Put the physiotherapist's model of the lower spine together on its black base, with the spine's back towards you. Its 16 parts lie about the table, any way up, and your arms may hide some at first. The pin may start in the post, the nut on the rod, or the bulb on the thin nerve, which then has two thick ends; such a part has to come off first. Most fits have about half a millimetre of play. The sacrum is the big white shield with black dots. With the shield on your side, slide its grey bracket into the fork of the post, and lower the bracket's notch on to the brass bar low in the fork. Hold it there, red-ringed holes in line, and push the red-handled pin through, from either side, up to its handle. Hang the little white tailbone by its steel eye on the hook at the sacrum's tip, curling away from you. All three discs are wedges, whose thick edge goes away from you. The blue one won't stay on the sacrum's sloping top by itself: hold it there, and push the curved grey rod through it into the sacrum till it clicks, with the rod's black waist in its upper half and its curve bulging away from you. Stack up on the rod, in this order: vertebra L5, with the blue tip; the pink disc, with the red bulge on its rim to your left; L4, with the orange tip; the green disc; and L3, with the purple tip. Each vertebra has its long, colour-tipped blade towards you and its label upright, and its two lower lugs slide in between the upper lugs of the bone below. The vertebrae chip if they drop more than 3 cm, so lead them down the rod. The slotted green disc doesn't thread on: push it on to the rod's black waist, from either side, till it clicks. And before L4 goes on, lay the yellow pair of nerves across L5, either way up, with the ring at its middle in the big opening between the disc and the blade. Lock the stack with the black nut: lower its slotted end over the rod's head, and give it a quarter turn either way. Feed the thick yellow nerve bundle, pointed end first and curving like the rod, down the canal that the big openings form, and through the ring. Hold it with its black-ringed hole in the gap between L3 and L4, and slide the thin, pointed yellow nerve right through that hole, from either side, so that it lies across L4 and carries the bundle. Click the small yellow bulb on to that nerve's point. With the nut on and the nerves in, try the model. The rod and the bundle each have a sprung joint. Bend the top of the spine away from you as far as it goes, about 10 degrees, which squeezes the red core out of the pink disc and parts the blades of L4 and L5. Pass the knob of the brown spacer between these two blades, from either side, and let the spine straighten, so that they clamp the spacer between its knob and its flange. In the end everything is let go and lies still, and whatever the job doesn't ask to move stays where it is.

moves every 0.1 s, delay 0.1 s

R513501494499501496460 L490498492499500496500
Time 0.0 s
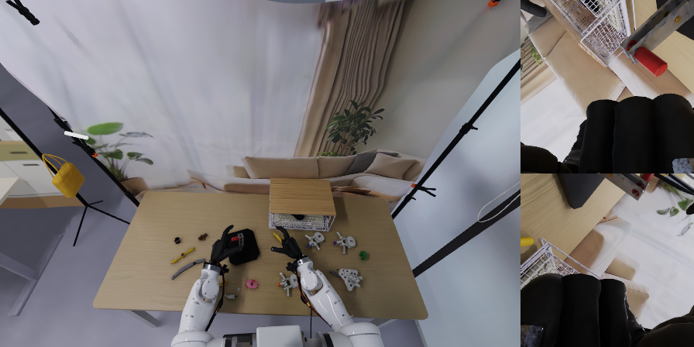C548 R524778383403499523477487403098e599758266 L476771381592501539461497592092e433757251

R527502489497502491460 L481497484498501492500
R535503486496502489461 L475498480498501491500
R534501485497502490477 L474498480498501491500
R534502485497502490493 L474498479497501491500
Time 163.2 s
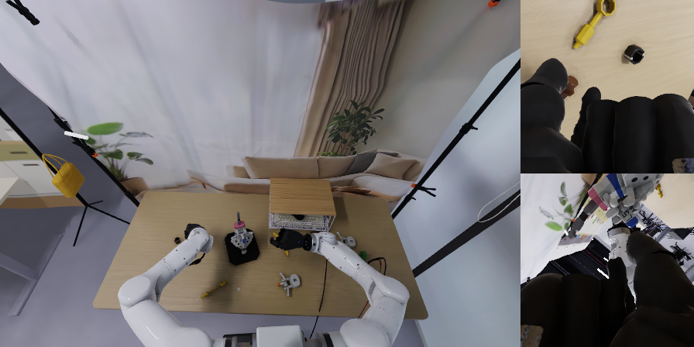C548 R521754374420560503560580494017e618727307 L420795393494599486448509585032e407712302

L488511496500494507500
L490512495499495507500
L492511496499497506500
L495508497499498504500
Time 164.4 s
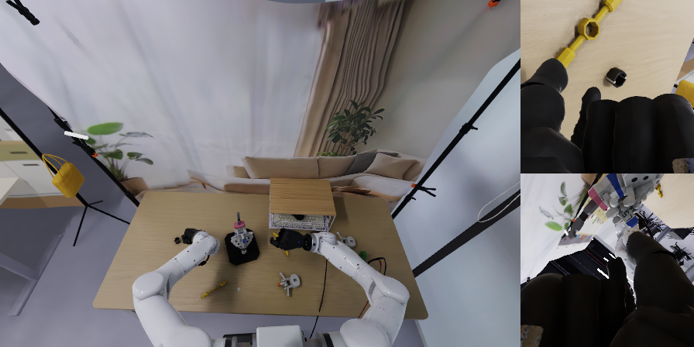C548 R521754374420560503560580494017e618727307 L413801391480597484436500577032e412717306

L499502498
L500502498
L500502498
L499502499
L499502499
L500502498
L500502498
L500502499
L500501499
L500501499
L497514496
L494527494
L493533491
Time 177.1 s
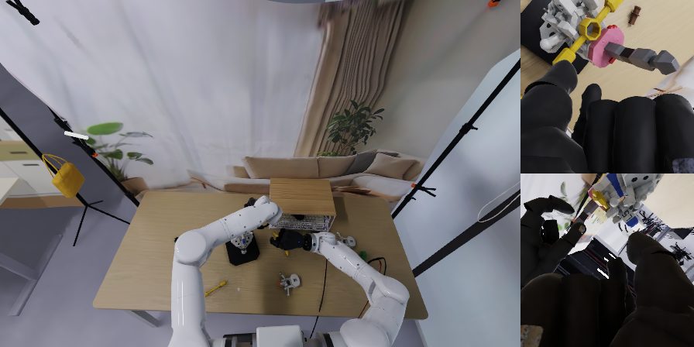C548 R521754374420560503560580494017e619727306 L495749399482594471472524593021e449685330

R510514493492506498540
R515521488488509496529
R517524486485511496514
R517525484484511496506
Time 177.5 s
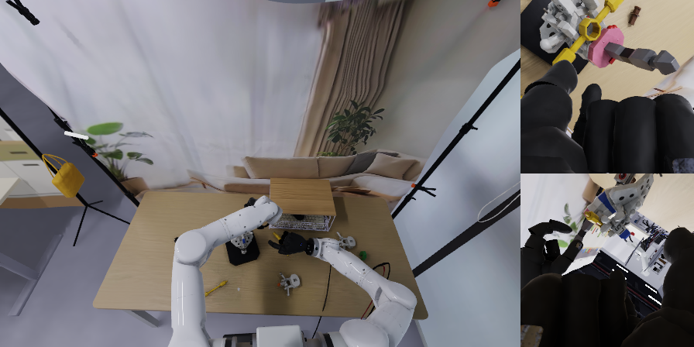C548 R526761371424565503562574474065e624726300 L495749399482594471472524593021e449685330

R517525483485511495500
R517524484485511495500
R518525484485511496500
R518525484485511496500
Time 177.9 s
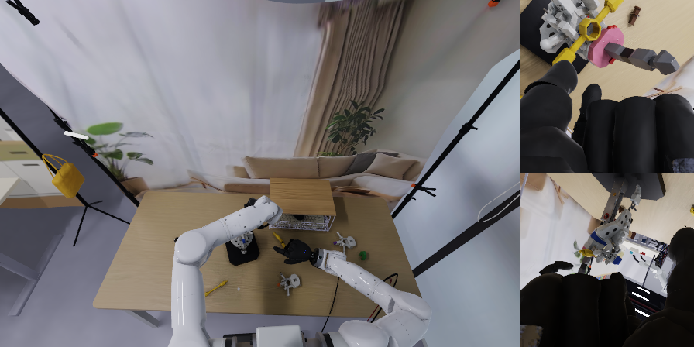C548 R534771366429570501560561448066e630722291 L495749399482594471472524593021e449685330

R518525484484511495500
R517525483484510495500
R517525483485510496500
R517526484485511496500
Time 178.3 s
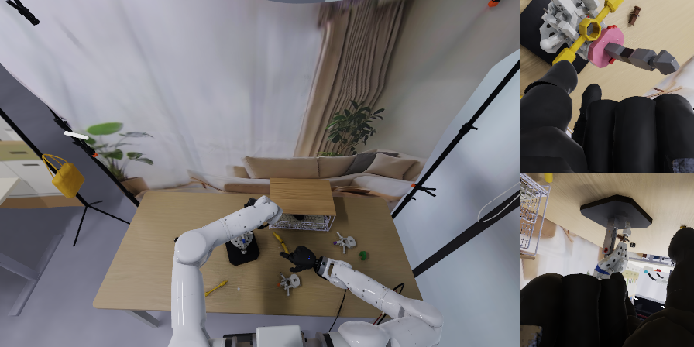C548 R542781361434575496553543427066e634719285 L495749399482594471472524593021e449685330

R517527484484511495500
R517526483484511495500
R516523485486510496500
R509515489491506498500
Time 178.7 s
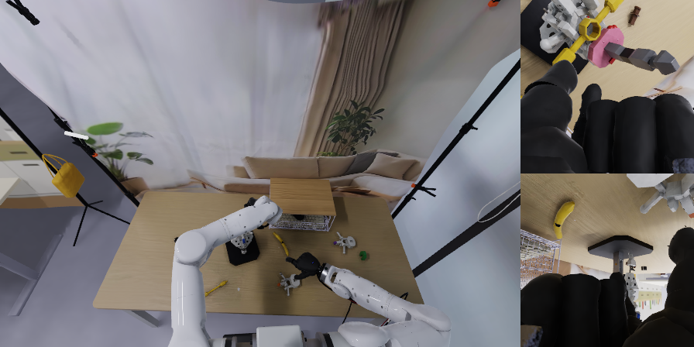C548 R549791356438578490542522412066e637716281 L495749399482594471472524593021e449685330

R508513491492505498500
R509513492492505497500
R509512492493505497500
R506510493494504498500
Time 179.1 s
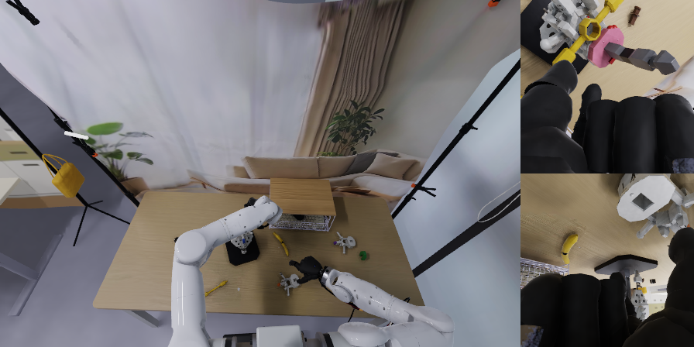C548 R553796353440579486536511407066e637715280 L495749399482594471472524593021e449685330

R504508495496503499500
R503506496496502499500
R504506496496502499500
R504506496497502499500
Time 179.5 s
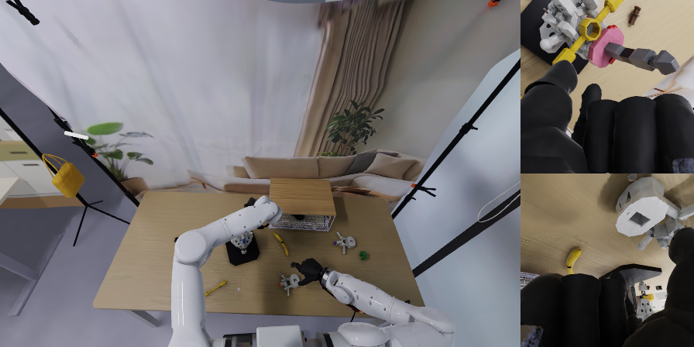C548 R554799352441579484533505406066e637715280 L495749399482594471472524593021e449685330

R504506496496503499500
R504507495496503499500
R503504497
R501502498
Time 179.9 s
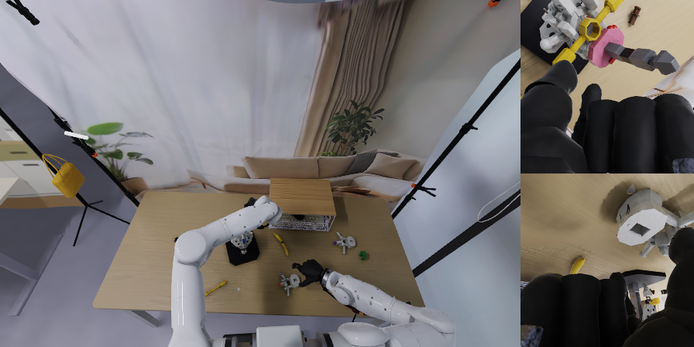C548 R556800351441579483530502405066e637715279 L495749399482594471472524593021e449685330

R500501499
R500501499
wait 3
R501514499
R502526499
R500532498
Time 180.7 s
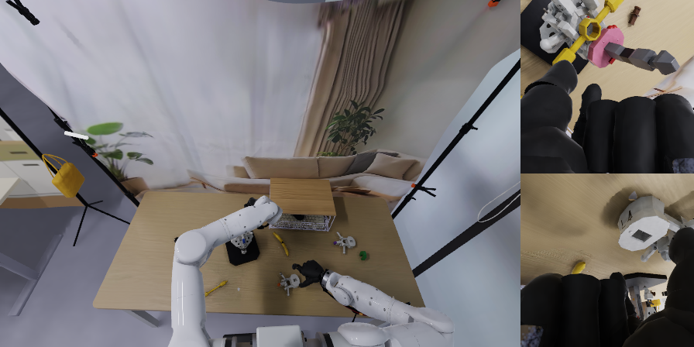C548 R556805351441579483530501405066e636717280 L495749399482594471472524593021e449685330

R499531498499501500500
R494525497
R490520497
R491509498500500500492
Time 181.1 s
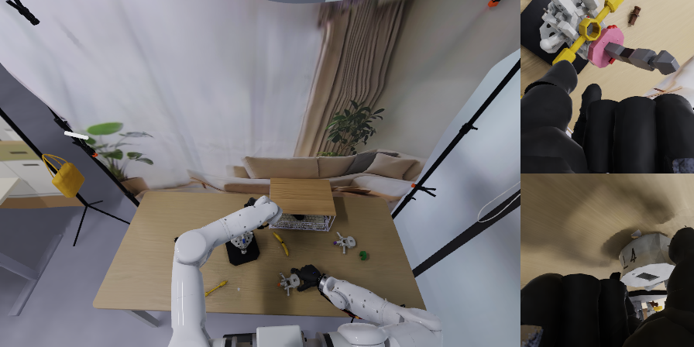C548 R554815350441579483529500404066e633723281 L495749399482594471472524593021e449685330

R495501499500500500492
R496497500500500500487
R495496499500500500491
R497497500500500500486
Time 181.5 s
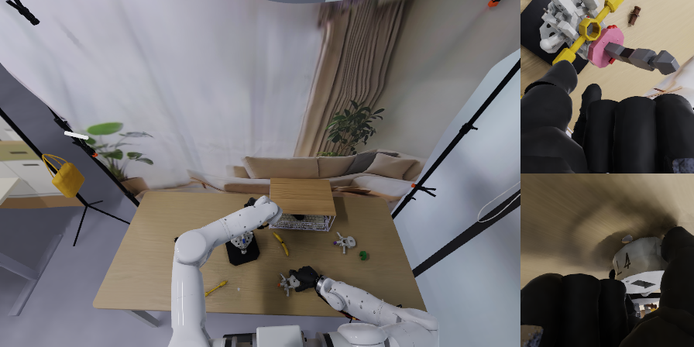C548 R552815349441579482529500404057e633725281 L495749399482594471472524593021e449685330

R499498501500500500486
R501499501500500500486
R501499502
R500499502
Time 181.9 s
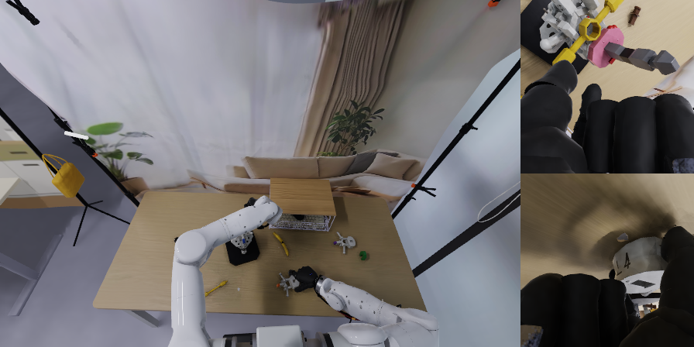C548 R552815348441579482529499404057e633724281 L495749399482594471472524593021e449685330

R500499502
R501499502
R501487502
R500475502
R500469503
R499470503
R500482503
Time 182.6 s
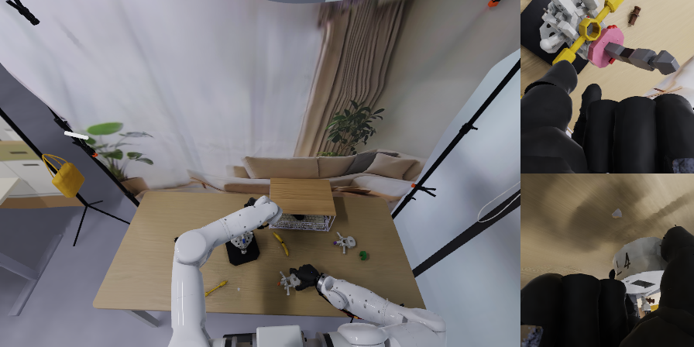C548 R552806348441579481529499404057e635720280 L495749399482594471472524593021e449685330

R499492503
R500498502
R500498502
R500498502
R500498502
R501498502
R501498502
R500499502
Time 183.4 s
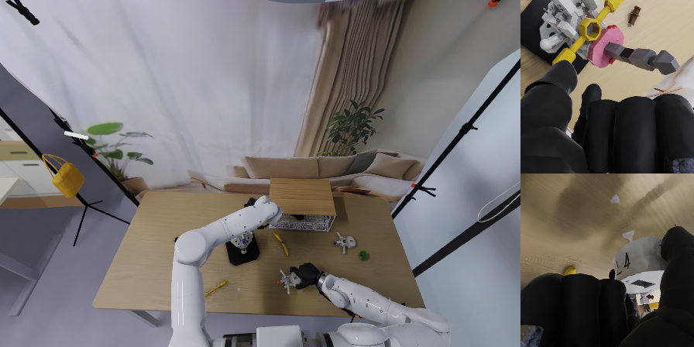C548 R552804348441579482529499404057e636718280 L495749399482594471472524593021e448685330

R500499502
R500499502
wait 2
R496495504499502505490 L503498495500500495500
R492492505498503509490 L507497490500500490500
R490489507496505513490 L511495485500501484500
R488487507495506515490 L514495481499502481500
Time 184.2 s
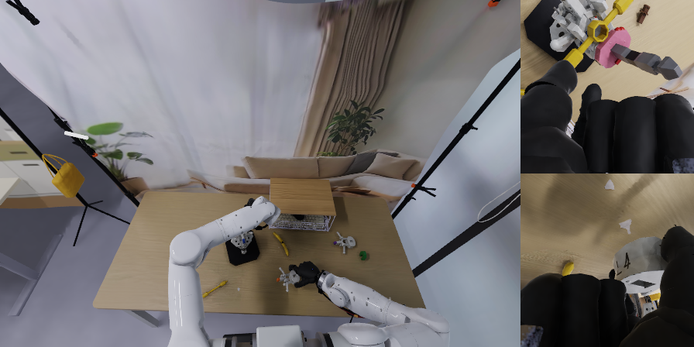C548 R549801350432570481525498403057e636719280 L498748395494596471476527593021e442686329

R487486508495506516490 L514494480500502480500
R487487508495507516490 L515494480500502480500
R487487509495507516490 L515495479499502480500
R487487508495506517490 L514495480499502480500
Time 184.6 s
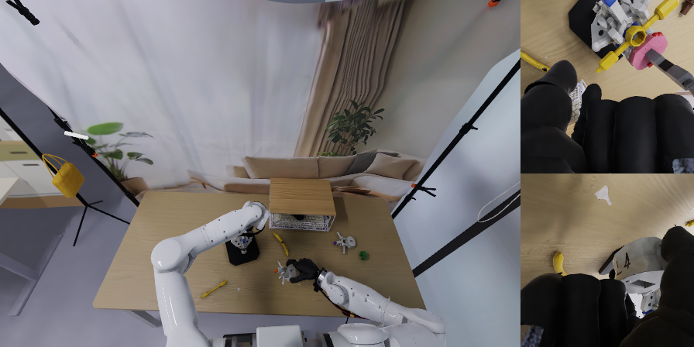C548 R543795353415551484516495401057e634722280 L504745388521594472486532594021e429692324

R487487508495506516490 L513495480500502480500
R487488507495507516490 L514495480500501480500
R486486507495507517490 L514495479499501480500
R486487507495507516490 L513495480499502481500
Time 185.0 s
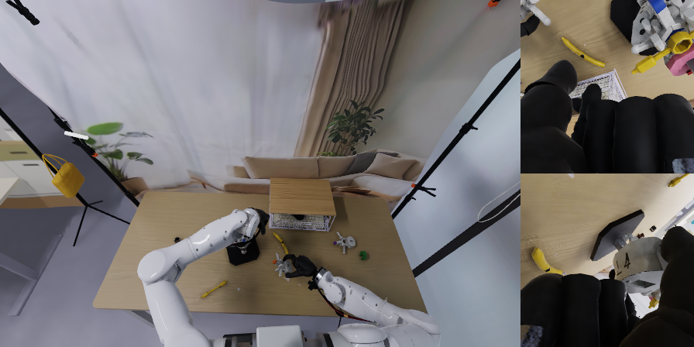C548 R538789356404527489508489401057e632727280 L510743381547584472498533594021e420701318

R487487508495506516490 L510496484500501485500
R486487507495506517490 L508498486500501488500
R487487508495507516490 L504499492500501493500
R486487507495507516490 L500501497
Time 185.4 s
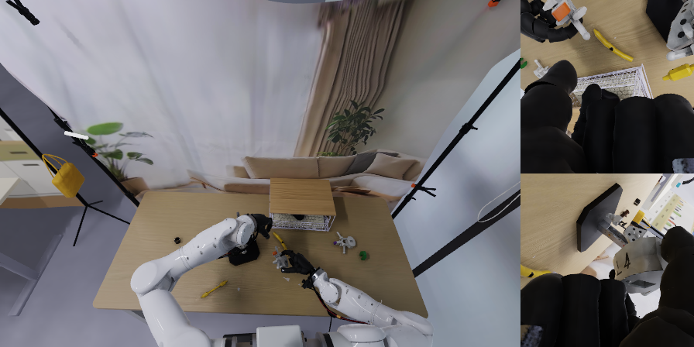C548 R532783359400504497502481402057e629732280 L514742376560575471505533594021e415708313

R486486508495507517490
R487488507495506515490
R492493504497503509490
R494494503498503508490
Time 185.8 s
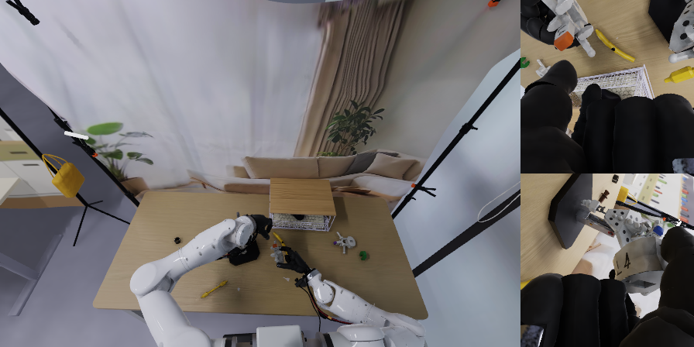C548 R527778362401484505499475403057e625737279 L514742376560575471505533594021e415708312

R494493504497504508490
R493494503497503508490
R494494502498502507490
R496496502499502504490
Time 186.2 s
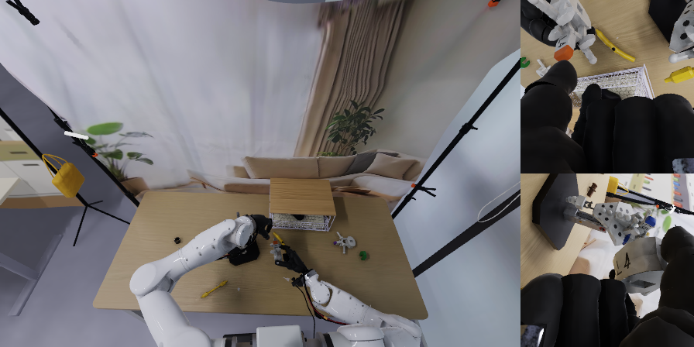C548 R525776363404474510498470405057e623739279 L514742376560575471505533594021e415708312

R497497502499502504490
R496496502498502506490
R495495502498502506490
R497497502499502503490
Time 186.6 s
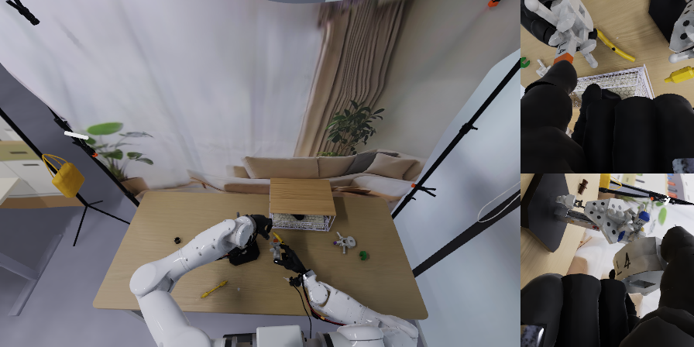C548 R523774364406468514497468405057e622741279 L514742375560575471505533594021e415708312

R498499501
hold
hold
hold
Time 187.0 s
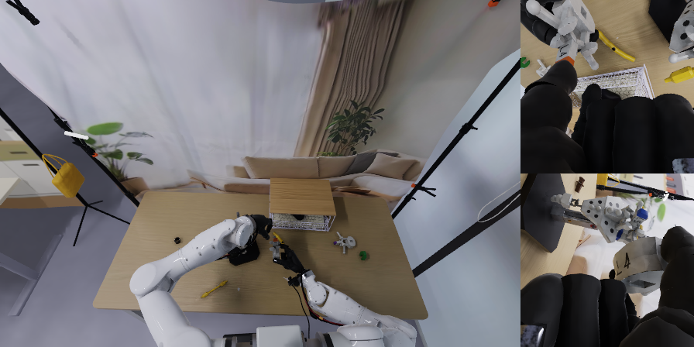C548 R523774364407467515496467406057e621742279 L514742375560575471505533594021e415709313

hold
L507508497
L513516494499499500500
L511514492
L509512493
L509512496
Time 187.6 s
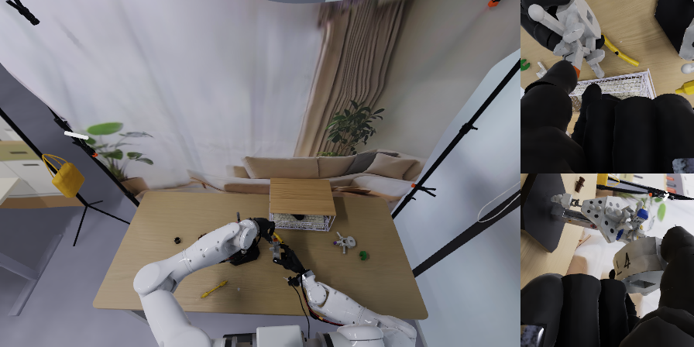C548 R523774364407467515496467406057e621742279 L517746374561574472504533594021e417711313

L511514494
L507509496
L505507497
L505507497
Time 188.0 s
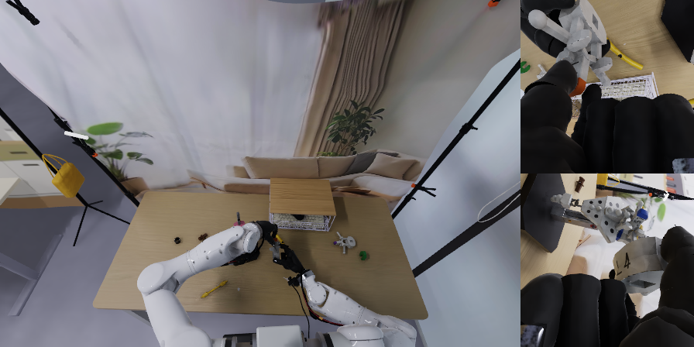C548 R523774364407467515496467406057e621742279 L520750373560574471504533594021e418713314

L506507496
L504505497
L504502499499500501495
L505500500499500501495
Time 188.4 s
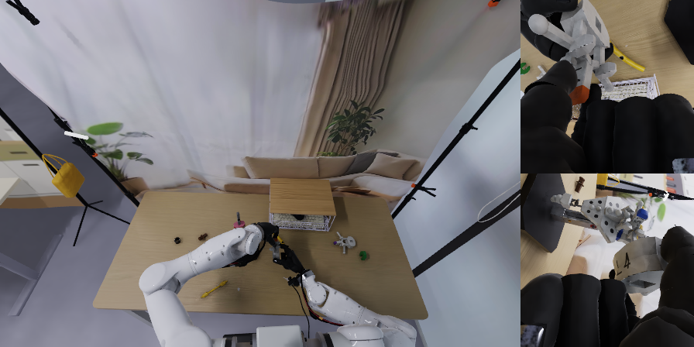C548 R523774364407467515496467406057e621742279 L522752371560574471504534594021e420714314

L506499501500500501490
L505499502500500500492
L503500501500500500490
L502500500500500500492
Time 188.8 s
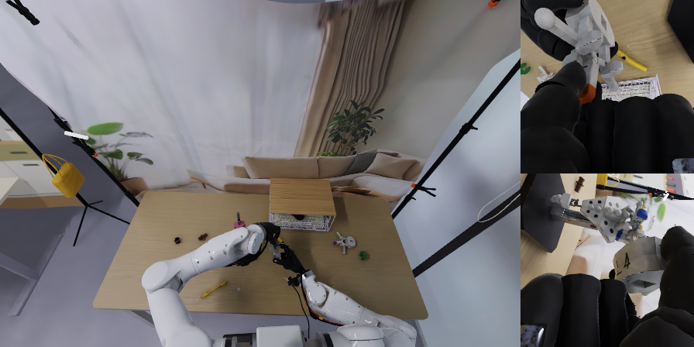C548 R523774364407467515496467406056e621742279 L524751372560574471504534594009e421714315

L502500500500500500494
L502500500500500500494
L502500500500500500494
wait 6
R500499500500500500514
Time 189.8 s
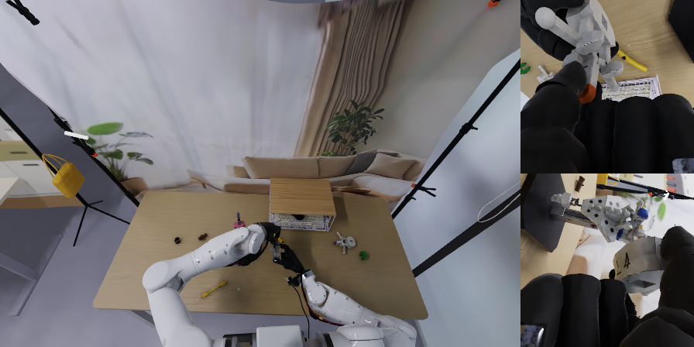C548 R523774364407467515496467406056e621742279 L524752372560574471504534594009e421714316

hold
R500500500500500500495
R501500500500500500489 L498500501
L498500501
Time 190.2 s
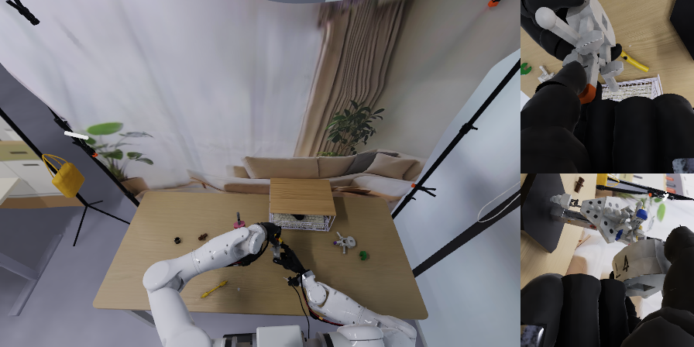C548 R523774364407467515497467406058e621742279 L524752372560574470504534594009e422714316

L498499501
L498499501
L498499501
R500502500500500500507 L498500501
R500504500500500500507 L498500501
R499505499500500500510 L499500502
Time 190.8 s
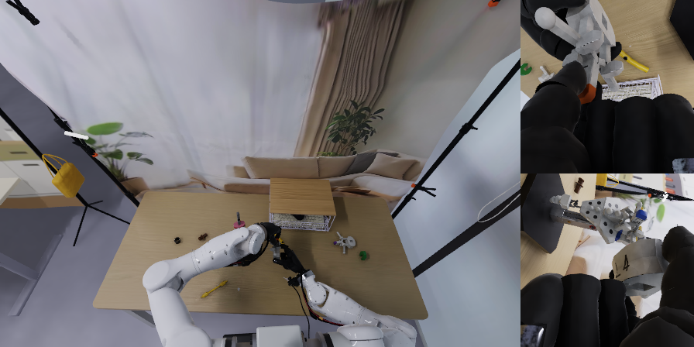C548 R523774364407467514497468405059e621742279 L524752372560574470504534594009e421714316

R498506499500501500510
R507507497500501500505
R516509496
R520510496
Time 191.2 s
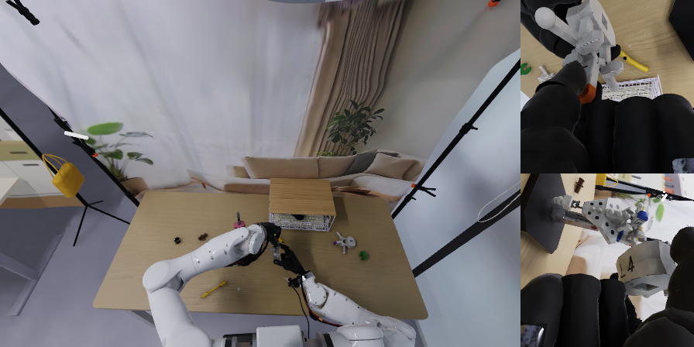C548 R525776363407466514497468405067e621742278 L524752372560574470504534594009e421714316

R518508498
R515506498
R512505499
R509505499
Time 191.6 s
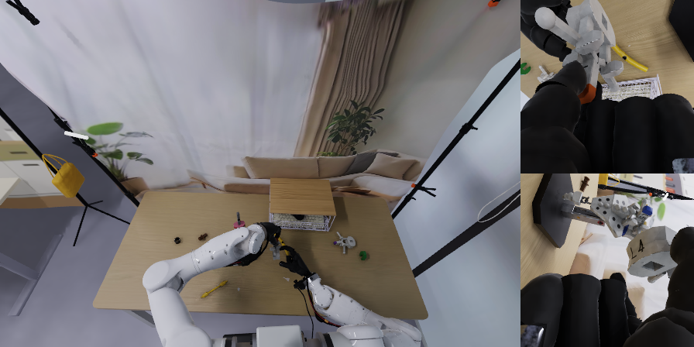C548 R531778362407467515497468405067e623740277 L524752372560574471504534594009e421714316

R508504500
R509504500
R509504499
R509504499
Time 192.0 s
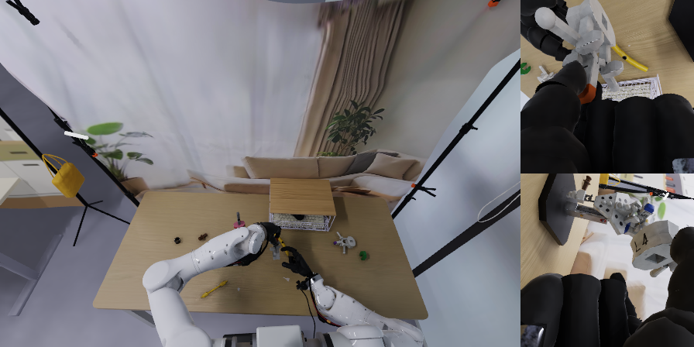C548 R533779362407467515497468405067e624739276 L524752372560574471504534594009e421714316

R506503500
R503502501
hold
hold
